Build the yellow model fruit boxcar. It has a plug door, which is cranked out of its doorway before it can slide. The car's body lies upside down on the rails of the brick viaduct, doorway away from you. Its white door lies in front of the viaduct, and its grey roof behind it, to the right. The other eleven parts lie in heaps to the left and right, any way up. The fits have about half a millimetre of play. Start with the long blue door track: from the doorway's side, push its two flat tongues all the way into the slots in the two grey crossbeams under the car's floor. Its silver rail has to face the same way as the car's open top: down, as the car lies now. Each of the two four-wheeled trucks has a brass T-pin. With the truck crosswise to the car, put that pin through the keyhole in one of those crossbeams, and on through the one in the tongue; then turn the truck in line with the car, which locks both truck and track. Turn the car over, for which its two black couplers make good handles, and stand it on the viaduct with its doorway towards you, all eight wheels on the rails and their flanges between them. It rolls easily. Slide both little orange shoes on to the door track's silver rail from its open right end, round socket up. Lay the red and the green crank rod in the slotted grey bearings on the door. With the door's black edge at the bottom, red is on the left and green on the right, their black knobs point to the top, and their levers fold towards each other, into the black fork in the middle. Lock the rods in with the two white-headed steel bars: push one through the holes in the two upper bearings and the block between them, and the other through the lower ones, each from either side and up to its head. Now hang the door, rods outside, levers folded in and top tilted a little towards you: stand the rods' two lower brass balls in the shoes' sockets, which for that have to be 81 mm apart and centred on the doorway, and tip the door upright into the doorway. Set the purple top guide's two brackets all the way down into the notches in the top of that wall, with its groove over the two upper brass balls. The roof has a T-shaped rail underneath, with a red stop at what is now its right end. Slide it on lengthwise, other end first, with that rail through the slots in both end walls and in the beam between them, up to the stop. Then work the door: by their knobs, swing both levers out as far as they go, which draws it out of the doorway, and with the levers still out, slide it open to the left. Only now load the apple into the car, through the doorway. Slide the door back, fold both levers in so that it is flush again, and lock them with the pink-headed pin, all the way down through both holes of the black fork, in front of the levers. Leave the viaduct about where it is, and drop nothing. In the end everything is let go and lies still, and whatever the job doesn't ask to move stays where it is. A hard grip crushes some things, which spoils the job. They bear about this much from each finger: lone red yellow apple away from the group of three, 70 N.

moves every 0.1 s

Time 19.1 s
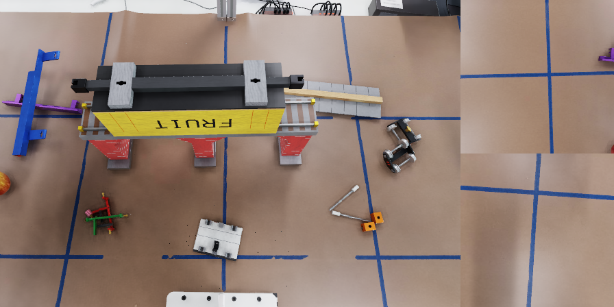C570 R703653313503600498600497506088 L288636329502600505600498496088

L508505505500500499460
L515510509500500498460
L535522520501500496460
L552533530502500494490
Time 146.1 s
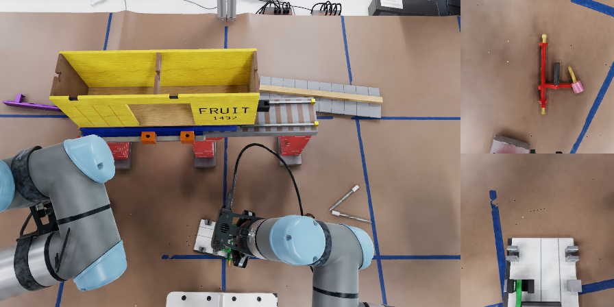C570 R503696265467594507521500598000 L413677297497596526405506469022

R507481499 L504520492
R511473498 L506529488501500499500
R511472498 L506536488
R511473499 L506541489
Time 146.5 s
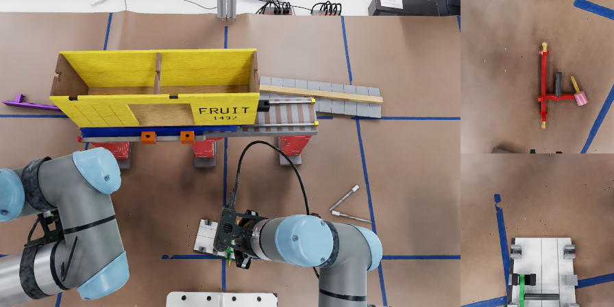C570 R504690265467594507521500598000 L415683294497596527405506470022

R508481499 L504541495
R506487500 L503539500
R504493500 L501533503
R503496500 L500528505
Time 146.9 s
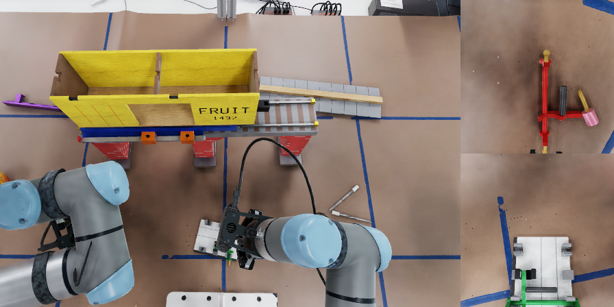C570 R506687264467594507521500598000 L415692294498596527405506470022

R502498500 L500521504
R502499501 L500515504
L501510503
L502505502
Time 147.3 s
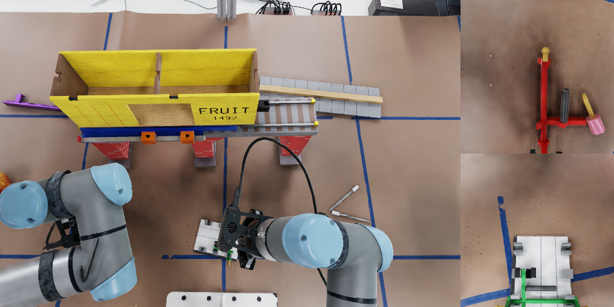C570 R506686264467594507521500598000 L415696294498596527405506470022

L502503501
L502501501
hold
hold
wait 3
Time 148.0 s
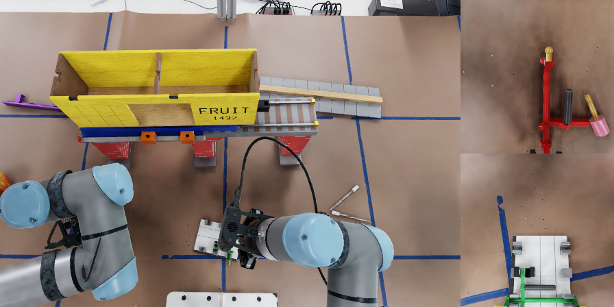C570 R506686265467594507521500598000 L415697295498596527405507470022

hold
hold
L499500500501499500478
L499500500501499500478
L499500500501500500478
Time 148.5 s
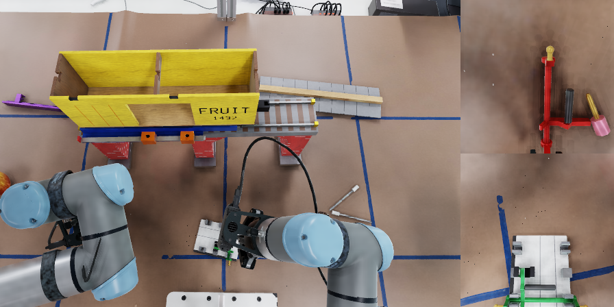C570 R506686265467594507521500598000 L415697295498596528405507469014

hold
L500500499500500500493
L500500499500500500495
L500500500500500500495
L500500500499500500495
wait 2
